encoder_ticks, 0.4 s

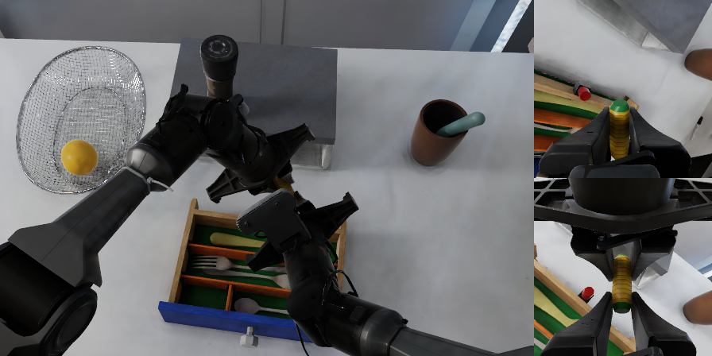R joints 56 100 -53 90 -36 -92, 361 -40 145, 85 11 -52, 38 -80 46, 20. L joints -34 119 -103 -23 58 -51, 400 -21 146, 15 -43 -89, 39 -80 46, 20. Camera 5 7 861, 49 -1 -87, 2 -100 3
2684,3186,1447,3069,1636,997,20,1665,3400,876,1789,2703,1472,20

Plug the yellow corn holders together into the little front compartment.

2680,3193,1435,3070,1642,991,0,1659,3401,876,1787,2713,1472,0
